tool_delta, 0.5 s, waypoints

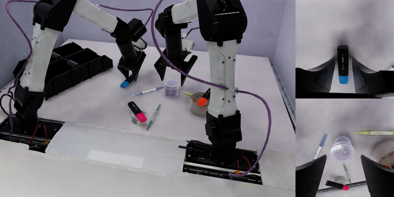R 98 500 859, 17 96 23, 84 -2 -54, 81. L -67 554 974, 20 89 40, 89 0 -45, 38. Camera 571, 0 57 82, 100 0 0

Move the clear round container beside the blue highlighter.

R495498532501501500501 L518495467502502497505
